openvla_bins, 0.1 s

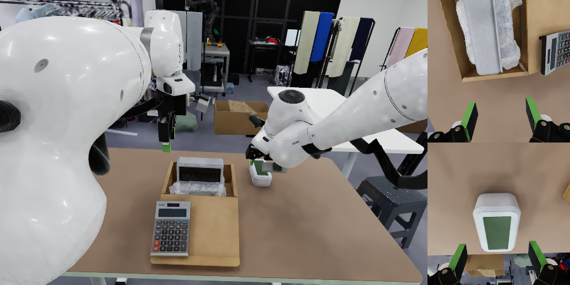R 190 80 915, -5 60 80, -100 -3 -4, 88. L -135 3 719, -5 87 48, -2 48 -87, 72. Camera 588, 5 -87 -48

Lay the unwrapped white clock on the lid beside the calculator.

128 128 128 128 128 128 255 117 126 125 128 128 128 210
